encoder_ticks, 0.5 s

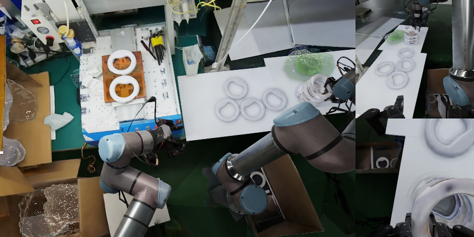R joints 7 -65 89 -114 -90 21, 212 -924 118, -1 0 -100, 97 -22 -1, 28. L joints 37 -91 107 -144 -122 -144, 347 -166 361, -11 -73 -67, -99 16 -1, 55. Camera 197 -60 1220, 24 -14 -96, -49 -87 0
2131,1313,3056,753,1023,2285,28,2470,1014,3268,407,657,406,55

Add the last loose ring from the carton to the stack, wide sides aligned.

2134,1327,3072,727,1017,2293,0,2470,1014,3268,407,657,406,55
